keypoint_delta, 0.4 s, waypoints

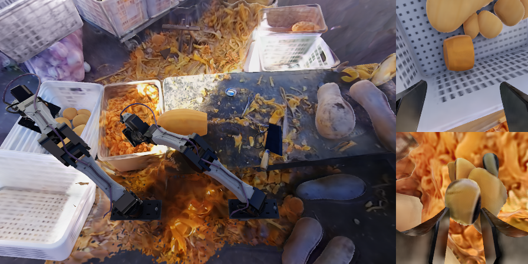R -335 967 498, -66 67 34, 59 17 79, 36. L -699 838 521, -53 81 25, 31 -9 95, 87. Camera 1193, 0 87 49, 100 0 0

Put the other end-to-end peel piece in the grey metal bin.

R497512511501493522498491509 L500500500501500504498501496
